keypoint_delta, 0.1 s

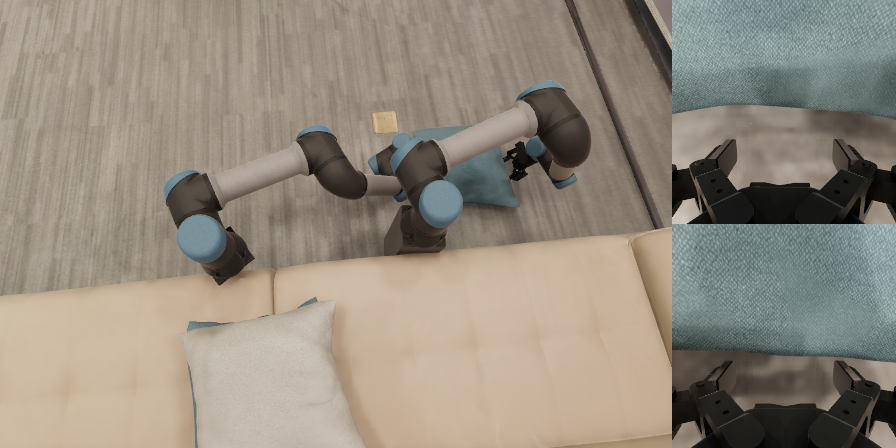R 782 1488 730, -42 91 -5, -3 4 100, 85. L 366 1488 714, 37 93 -2, 4 -4 -100, 85. Camera 1534, 0 95 30, 100 0 0

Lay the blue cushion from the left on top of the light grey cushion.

R485476502498497490502504499 L490473514504495488509500497
